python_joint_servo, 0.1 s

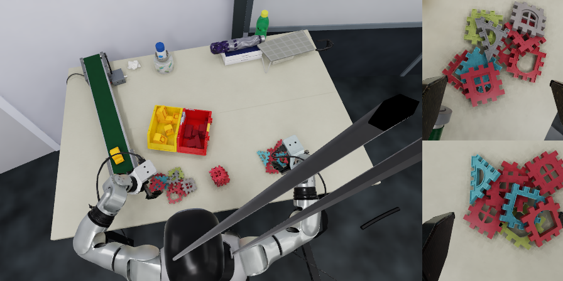R joints -32 -69 -1 14 22 62 58, 319 -315 92, 56 23 -80, 36 -93 -2, 82. L joints -46 69 -17 -27 -34 73 -56, 267 138 107, 27 -50 -82, -87 -50 2, 82. Camera -29 -40 1004, 44 -3 -90, -9 -100 -1
right.servo_j([-0.556, -1.209, -0.024, 0.248, 0.377, 1.090, 1.011])
right.gripper.move(0.082)
left.servo_j([-0.807, 1.205, -0.297, -0.479, -0.586, 1.273, -0.979])
left.gripper.move(0.082)

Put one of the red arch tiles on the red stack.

right.servo_j([-0.556, -1.209, -0.024, 0.249, 0.376, 1.090, 1.010])
right.gripper.move(0.080)
left.gripper.move(0.080)
